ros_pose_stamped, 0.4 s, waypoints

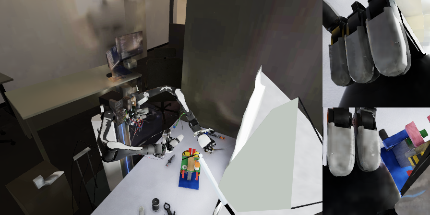R 367 98 233, 66 75 10, 40 -46 79, 89, tips 28 132 77, 32 16 84, 22 77 10, 38 76 -3, 52 74 -17. L 541 336 32, 25 21 -95, 63 -78 0, 34, tips 32 -98 75, 33 -38 77, 21 -71 12, 35 -70 -1, 51 -70 -13. Camera 782 -809 1092, -45 72 -53, 85 53 0
right_pose: {position: {x: 0.3673, y: 0.0975, z: 0.2328}, orientation: {x: 0.423, y: 0.519, z: 0.742, w: 0.027}}
right_gripper: {position: 0.0890}
right_thumb: {thumb_x: 0.0282, thumb_y: 0.1316, thumb_z: 0.0765}
right_index: {index_x: 0.0315, index_y: 0.0159, index_z: 0.0839}
right_middle: {middle_x: 0.0223, middle_y: 0.0773, middle_z: 0.0097}
right_ring: {ring_x: 0.0382, ring_y: 0.0757, ring_z: -0.0031}
right_little: {little_x: 0.0518, little_y: 0.0741, little_z: -0.0174}
left_pose: {position: {x: 0.5413, y: 0.3358, z: 0.0318}, orientation: {x: -0.930, y: -0.327, z: -0.155, w: 0.056}}
left_gripper: {position: 0.0337}
left_thumb: {thumb_x: 0.0319, thumb_y: -0.0984, thumb_z: 0.0751}
left_index: {index_x: 0.0332, index_y: -0.0384, index_z: 0.0769}
left_middle: {middle_x: 0.0212, middle_y: -0.0709, middle_z: 0.0117}
left_ring: {ring_x: 0.0355, ring_y: -0.0699, ring_z: -0.0007}
left_little: {little_x: 0.0511, little_y: -0.0696, little_z: -0.0126}

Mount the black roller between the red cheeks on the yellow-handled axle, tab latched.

right_gripper: {position: 0.0940}
right_thumb: {thumb_x: 0.0284, thumb_y: 0.1309, thumb_z: 0.0766}
right_index: {index_x: 0.0316, index_y: 0.0163, index_z: 0.0839}
right_middle: {middle_x: 0.0223, middle_y: 0.0773, middle_z: 0.0098}
left_pose: {position: {x: 0.5444, y: 0.3378, z: 0.0113}, orientation: {x: -0.931, y: -0.328, z: -0.153, w: 0.054}}
left_gripper: {position: 0.0314}
left_thumb: {thumb_x: 0.0320, thumb_y: -0.0976, thumb_z: 0.0750}
left_index: {index_x: 0.0333, index_y: -0.0388, index_z: 0.0768}
left_ring: {ring_x: 0.0355, ring_y: -0.0699, ring_z: -0.0006}
